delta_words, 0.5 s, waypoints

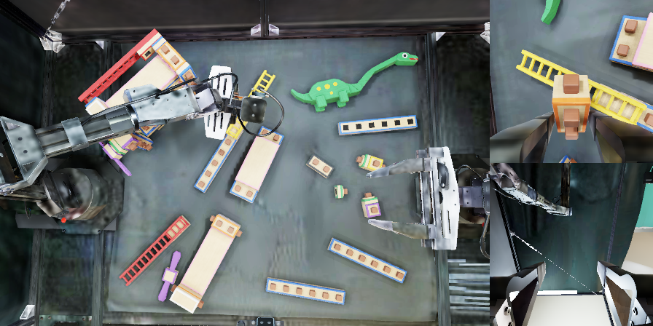R 167 501 -2, -98 -20 -1, 1 0 -100, 60. L -65 767 225, 34 91 25, -13 31 -94, 31. Camera 862, -6 99 10, 100 6 0

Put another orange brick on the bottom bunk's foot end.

R right 0 tipaway 0 open 1 L right 17 up 6 near 2 tipnear 12 ccw 20 tipright 6 close 31
